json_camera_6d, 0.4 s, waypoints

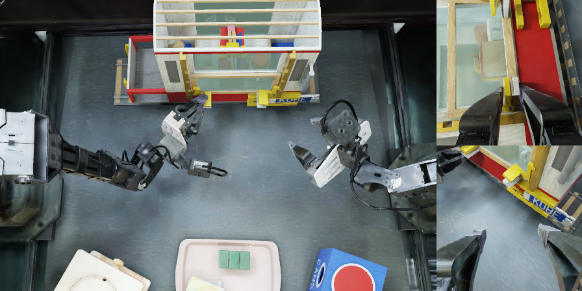R 174 -23 865, -59 -43 68, 72 -67 20, 60. L -32 -97 922, 65 -71 26, -4 31 95, 16. Camera 976, 0 -26 -96
{"right": {"position": [0.174, -0.023, 0.865], "rotation": [-0.371, -0.607, -0.703, 0.715, -0.670, 0.200], "gripper": 0.060}, "left": {"position": [-0.032, -0.097, 0.922], "rotation": [0.759, 0.627, -0.176, -0.037, 0.311, 0.950], "gripper": 0.016}}

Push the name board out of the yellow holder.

{"right": {"position": [0.193, -0.027, 0.865], "rotation": [-0.499, -0.437, -0.748, 0.448, -0.869, 0.209], "gripper": 0.060}, "left": {"position": [-0.032, -0.097, 0.922], "rotation": [0.758, 0.628, -0.177, -0.036, 0.310, 0.950], "gripper": 0.000}}
